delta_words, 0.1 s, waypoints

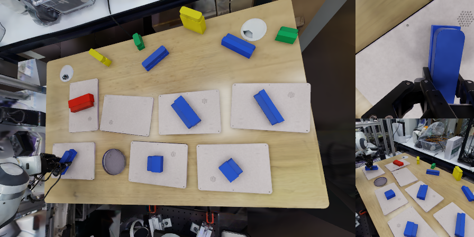R -741 657 -113, 0 100 0, -84 0 55, 32. Camera 700, -28 95 11, 96 28 0

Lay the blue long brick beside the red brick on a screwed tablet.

R right 1 down 9 tipaway 0 close 32
